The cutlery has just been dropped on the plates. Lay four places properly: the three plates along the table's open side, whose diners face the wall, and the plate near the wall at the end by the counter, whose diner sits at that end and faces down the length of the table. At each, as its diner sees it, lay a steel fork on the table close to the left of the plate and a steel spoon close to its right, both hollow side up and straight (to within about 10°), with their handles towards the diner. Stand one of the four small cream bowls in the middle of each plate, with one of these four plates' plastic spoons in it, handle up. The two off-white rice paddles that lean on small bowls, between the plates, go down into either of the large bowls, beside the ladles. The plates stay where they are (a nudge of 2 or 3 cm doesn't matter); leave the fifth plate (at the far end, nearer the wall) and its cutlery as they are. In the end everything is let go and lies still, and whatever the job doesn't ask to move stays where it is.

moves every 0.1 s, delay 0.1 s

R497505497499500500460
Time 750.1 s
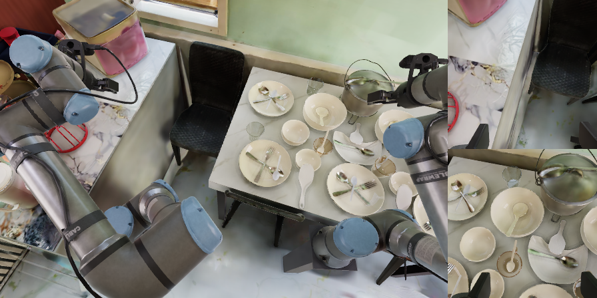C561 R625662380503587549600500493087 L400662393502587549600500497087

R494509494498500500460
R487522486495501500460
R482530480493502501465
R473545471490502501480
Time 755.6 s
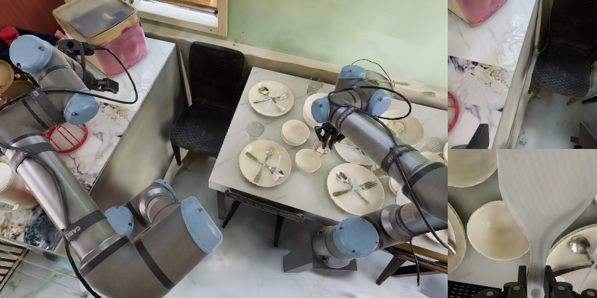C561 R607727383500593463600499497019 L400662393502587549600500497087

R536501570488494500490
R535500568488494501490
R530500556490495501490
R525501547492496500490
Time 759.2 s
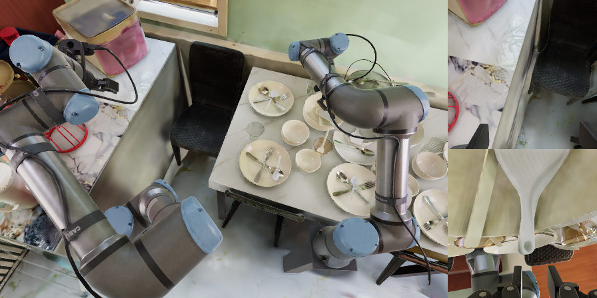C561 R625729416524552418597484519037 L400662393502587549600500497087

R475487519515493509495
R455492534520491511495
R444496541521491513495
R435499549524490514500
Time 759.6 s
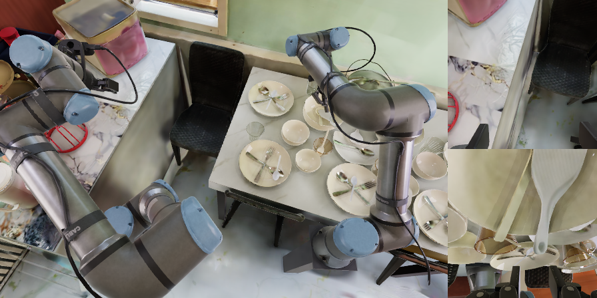C561 R612727427524571434596491525031 L400662393502587549600500497087

R434499550525489515500
R433499551527488515500
R433499550526488516500
R434504546526488515500
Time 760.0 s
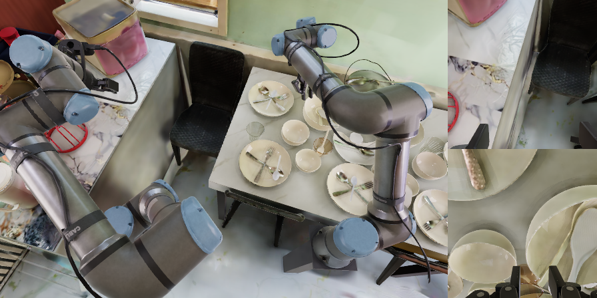C561 R589727446517592464593498537031 L400662393502587549600500497087

R436510543525489515500
R448518530522490513500
R459520521519492512500
R476516509512494507500
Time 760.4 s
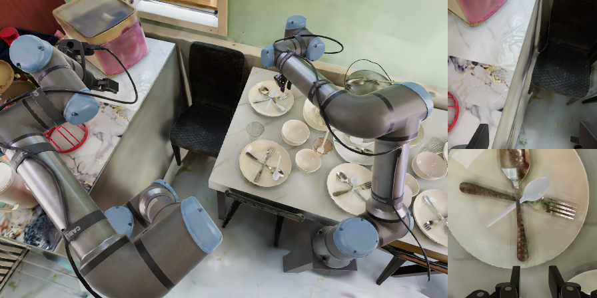C561 R570733459504600493588500548031 L400662393502587549600500497087

R484511505508496504500
R494504502503498502500
R497501500
R499497500
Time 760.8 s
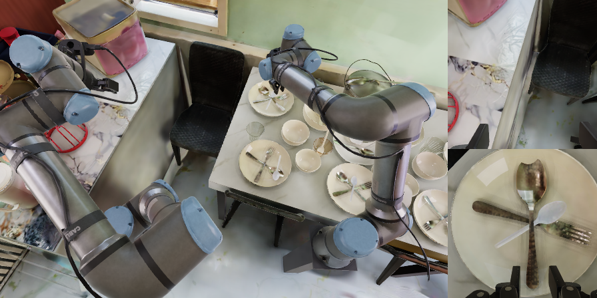C561 R565736460500600500586500551031 L400662393502587549600500497087

R500498500
R500498501
R500498501
R500498501
hold
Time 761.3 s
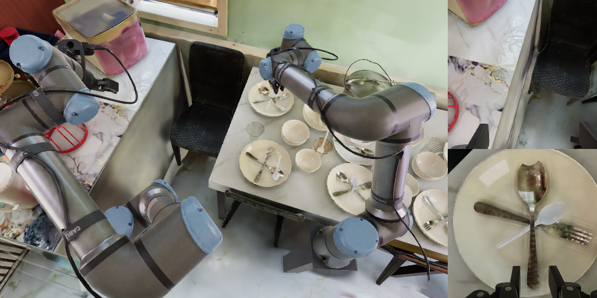C561 R565736460500600500586500551031 L400662393502587549600500497087

hold
R501504500
R501508500
R502522499
R503533498
R503545498500499499500
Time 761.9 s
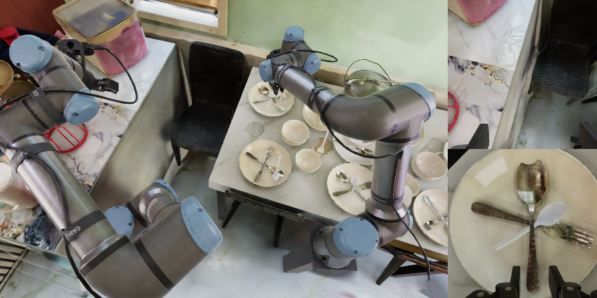C561 R566742460500600500586500551031 L400662393502587549600500497087

R502548499
R501542500
R499534499
R499521499
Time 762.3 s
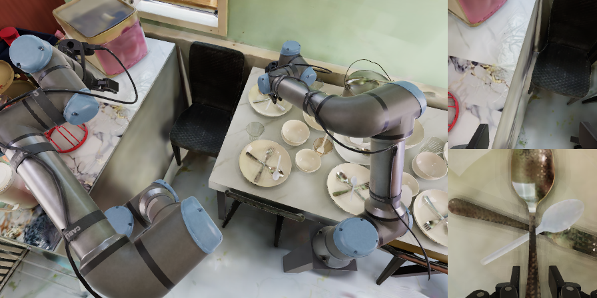C561 R567756460500600500586500552031 L400662393502587549600500497087

R499516499
R500507500499500500469
R500504500499500500469
R500501499500500500470
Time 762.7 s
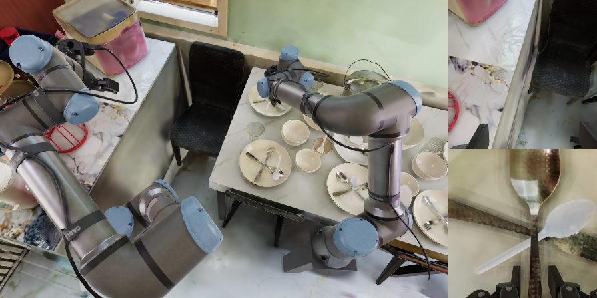C561 R566759460500600500586500552015 L400662393502587549600500497087

R500501500500500500486
R500501500500500500488
R500501500500500500488
R500502499500500500488
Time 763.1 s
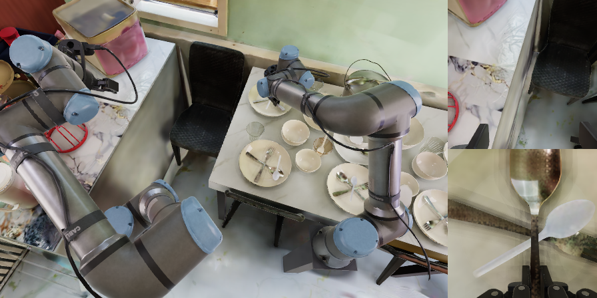C561 R566759460500600500586500552012 L400662393502587549600500497087

hold
hold
hold
R500496499
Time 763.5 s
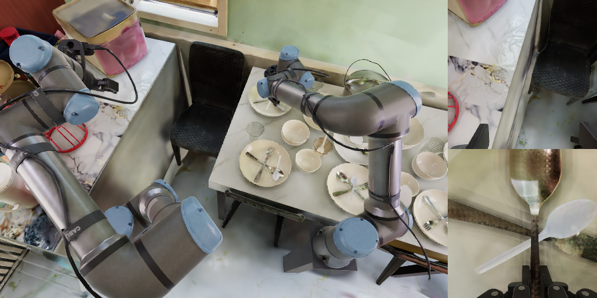C561 R566760460500600500586500552012 L400662393502587549600500497087

R500493500
R500487500
R499484501
R499474501
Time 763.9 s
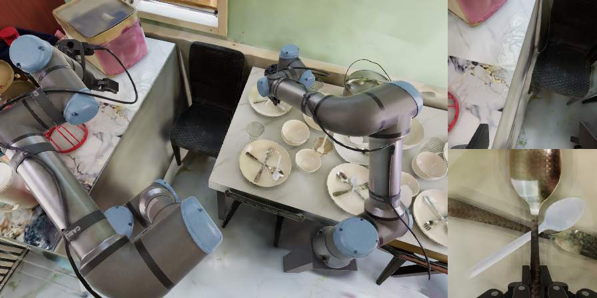C561 R567757459500600499586500552012 L400662393502587549600500497087

R499467501
R499458501
R500455500
R499464501
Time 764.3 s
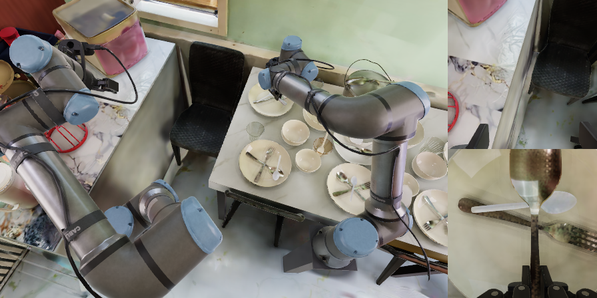C561 R567744459500600499586500552012 L400662393502587549600500497087

R499476501
R499491501
R499495501
R499498501
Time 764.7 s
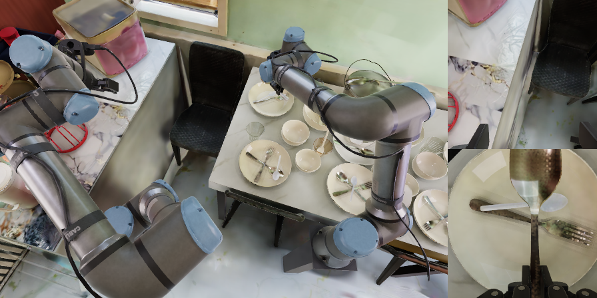C561 R567739459500600499586500552012 L400662393502587549600500497087

R499498500
R500498500
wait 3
R497499499500504500490
R495499497501508500490
R489499493501518500490
R485499490501526499490
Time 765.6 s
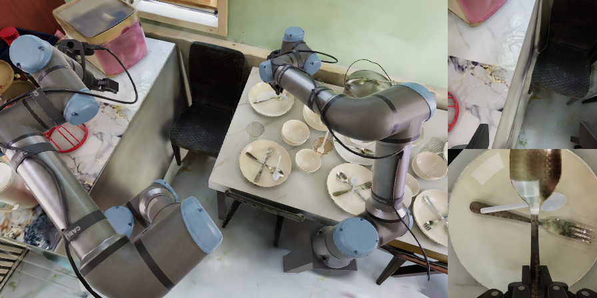C561 R565738459500600500590500544012 L400662393502587549600500497087

R478500485501538499490
R475500482502545499490
R472500480502550499490
R472499480502551499490
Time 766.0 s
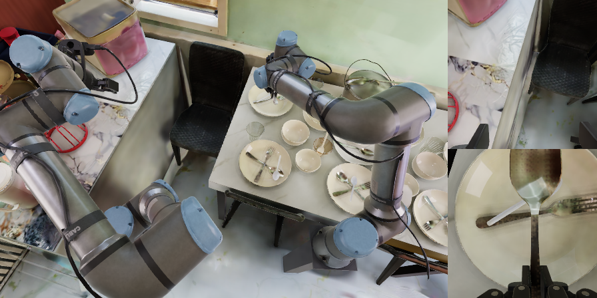C561 R557738453502600501600498492012 L400662393502587549600500497087

R471500480502551499490
R471500479502552499490
R471500479502552498490
R471501479501552498490
